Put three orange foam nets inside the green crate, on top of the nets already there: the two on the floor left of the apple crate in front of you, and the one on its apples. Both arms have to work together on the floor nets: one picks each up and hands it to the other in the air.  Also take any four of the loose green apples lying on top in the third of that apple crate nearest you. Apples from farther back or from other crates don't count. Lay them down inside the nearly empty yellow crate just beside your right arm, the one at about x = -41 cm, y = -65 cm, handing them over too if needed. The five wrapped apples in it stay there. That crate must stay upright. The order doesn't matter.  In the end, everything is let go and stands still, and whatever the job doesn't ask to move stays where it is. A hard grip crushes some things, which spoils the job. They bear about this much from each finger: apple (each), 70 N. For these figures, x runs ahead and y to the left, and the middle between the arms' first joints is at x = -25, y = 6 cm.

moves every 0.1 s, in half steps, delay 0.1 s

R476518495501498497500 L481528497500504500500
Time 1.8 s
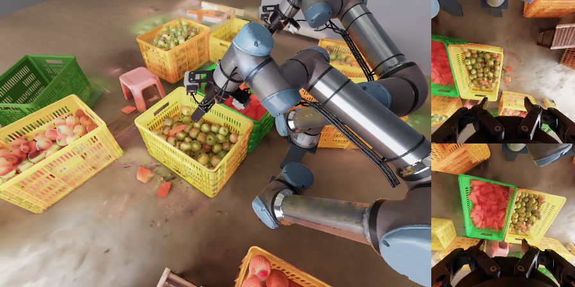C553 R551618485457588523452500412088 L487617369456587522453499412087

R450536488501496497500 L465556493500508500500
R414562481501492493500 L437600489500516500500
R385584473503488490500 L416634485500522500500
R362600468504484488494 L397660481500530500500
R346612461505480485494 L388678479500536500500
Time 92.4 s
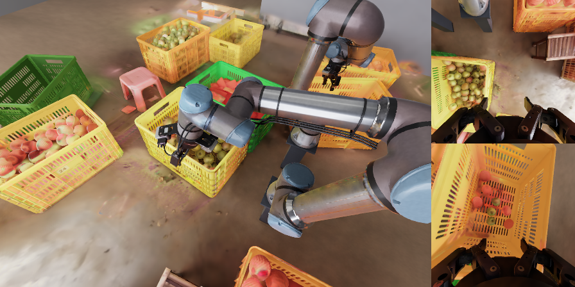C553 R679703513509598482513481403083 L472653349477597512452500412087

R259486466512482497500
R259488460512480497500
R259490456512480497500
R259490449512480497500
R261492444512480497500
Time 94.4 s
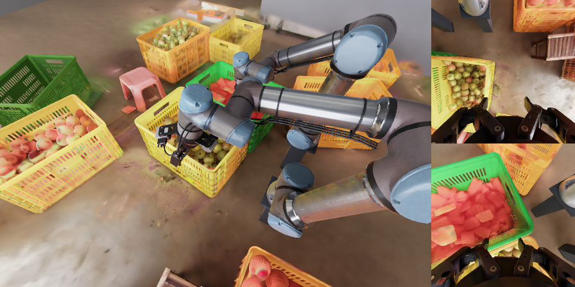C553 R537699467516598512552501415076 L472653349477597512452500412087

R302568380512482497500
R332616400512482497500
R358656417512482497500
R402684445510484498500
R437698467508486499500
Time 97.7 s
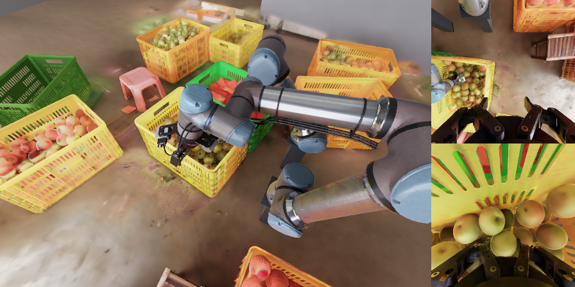C553 R510762456516596522564507423061 L472653349477597512452500412087

R495466493500502500460
R490428487
R484396481
R482356482498504505490
R482326483494510507490
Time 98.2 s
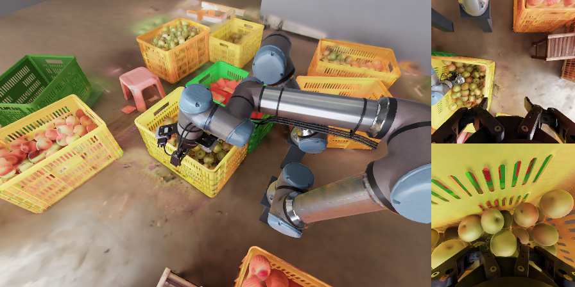C553 R509756454517596522563506423061 L472653349477597512452500412087

R489304489488516513490
R498290496485524517490
R517288510480530521490
R537288522478536524490
R565304538476536525490
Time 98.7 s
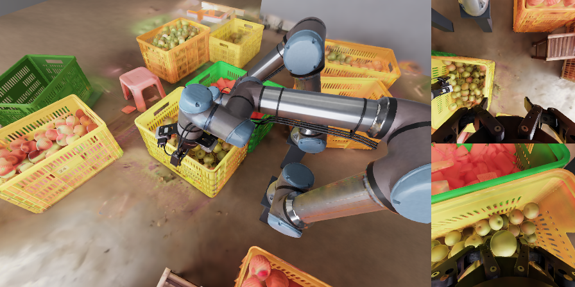C553 R508727453513598515556505417061 L472653349477597512452500412087

R588316551476536525490
R601348558479530522490
R607374562483526518490
R584414548489518511490
R557446533494510507490
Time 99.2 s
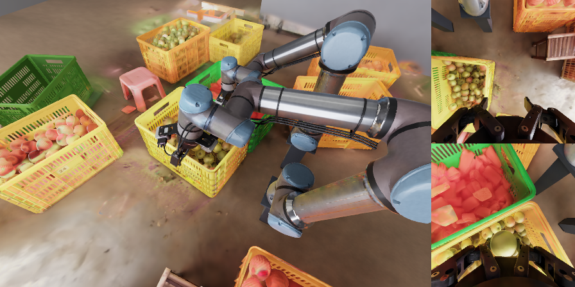C553 R520702461503600502541500409061 L472653349477597512452500412087

R533470517497506503490
R516484508
R508492503
R503496503
hold
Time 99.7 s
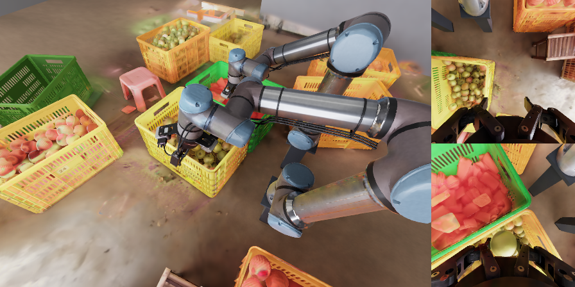C553 R526697464501600500537499407061 L472653349477597512452500412087

hold
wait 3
R533500517
R566500536498502501490
R617498565496504500490
R658498585495504498490
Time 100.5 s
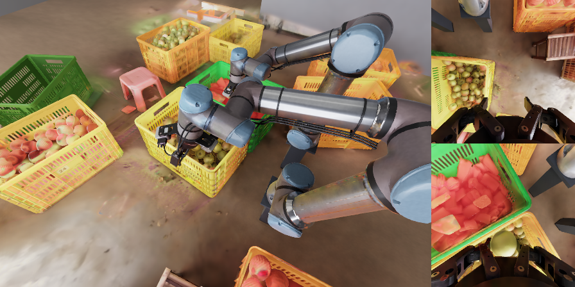C553 R530696466500600499537499407061 L472653349477597512452500412087

R694498600493506499490
R718498610492508497490
R735498609492508497490
R744500606492510497490
R753500600491510495490
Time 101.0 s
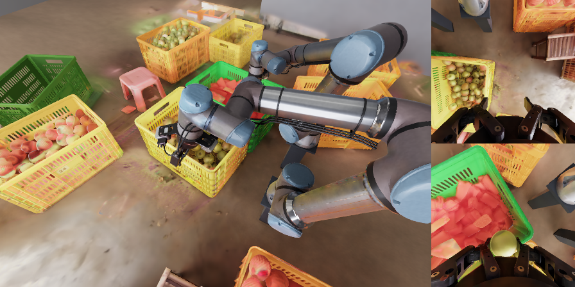C553 R558696481501600496534496406061 L472653349477597512452500412087

R758502591490510496490
R763502583489512494490
R764502576487512495490
R769502565487514495490
R770504558487514495490
